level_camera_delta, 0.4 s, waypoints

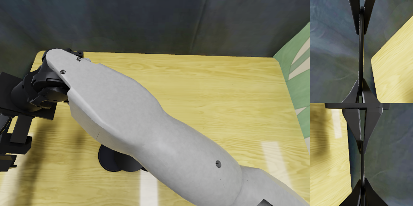R -319 331 127, -82 57 -6, -57 -82 1, 4. L -378 373 96, -4 4 100, 58 82 0, 4. Camera 547, 0 92 40, 100 0 0

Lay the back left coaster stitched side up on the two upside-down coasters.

R500498501501501499496 L500498500501500500534
